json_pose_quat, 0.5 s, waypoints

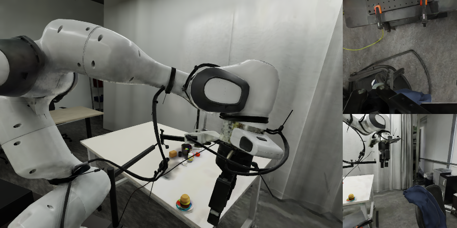R 101 -345 392, -22 19 -96, 96 -12 -25, 88. Camera -262 -370 722, 91 34 -25, 35 -94 0
{"arm": {"position": [0.101, -0.345, 0.392], "rotation": [0.145, -0.749, -0.646, 0.025], "gripper": 0.088}}

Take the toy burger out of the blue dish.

{"arm": {"position": [0.138, -0.331, 0.351], "rotation": [0.150, -0.784, -0.599, -0.066]}}
